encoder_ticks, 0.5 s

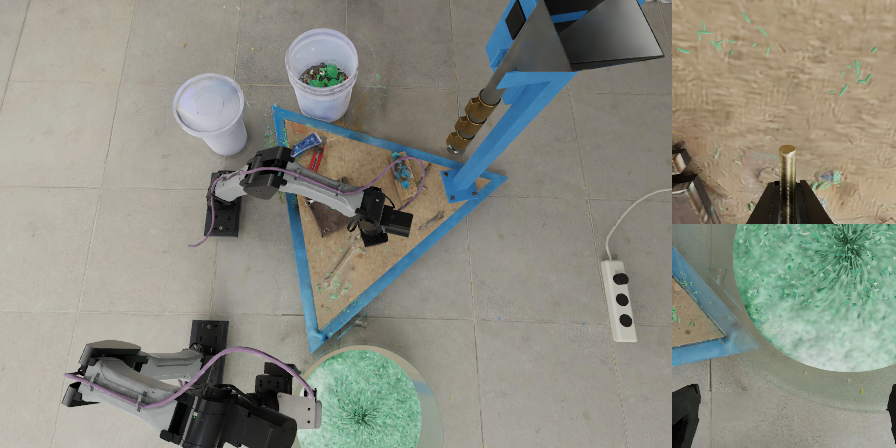R joints -13 75 90 -79 -7 -12, 274 -273 297, 45 2 -89, 2 -100 -1, 90. L joints -13 129 107 -62 -2 -28, 452 132 65, 12 1 -99, 25 -97 2, 6. Camera 353 -134 1111, -1 27 -96, 100 3 0
1898,2900,3073,1147,1971,1908,90,1898,3515,3268,1343,2024,1731,6

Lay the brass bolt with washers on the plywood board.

1898,2900,3073,1147,1971,1908,90,1896,3613,3289,1324,2025,1720,0
